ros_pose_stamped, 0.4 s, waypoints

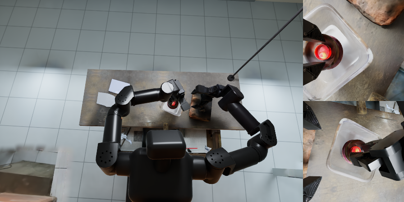R 435 -223 115, 1 49 -87, 100 0 1, 90. L 434 -99 66, 0 0 -100, -50 87 0, 40. Camera 16 49 1312, 32 1 -95, 5 -100 1
right_pose: {position: {x: 0.4346, y: -0.2227, z: 0.1148}, orientation: {x: -0.683, y: -0.684, z: -0.182, w: 0.179}}
right_gripper: {position: 0.0895}
left_pose: {position: {x: 0.4343, y: -0.0989, z: 0.0659}, orientation: {x: 0.260, y: -0.966, z: 0.002, w: 0.001}}
left_gripper: {position: 0.0400}

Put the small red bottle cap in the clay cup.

right_gripper: {position: 0.0902}
left_pose: {position: {x: 0.4316, y: -0.0899, z: 0.0977}, orientation: {x: 0.258, y: -0.966, z: 0.001, w: 0.003}}
left_gripper: {position: 0.0456}
